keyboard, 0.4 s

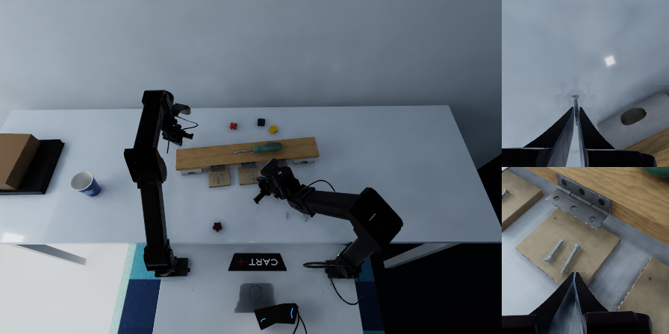R 22 912 451, -58 58 57, 70 1 71, 1. L -297 893 605, 12 99 -4, 91 -12 -39, 4. Camera 933, -1 87 49, 100 1 0

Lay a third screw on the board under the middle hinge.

L> a22 r28 s16 q2 x2
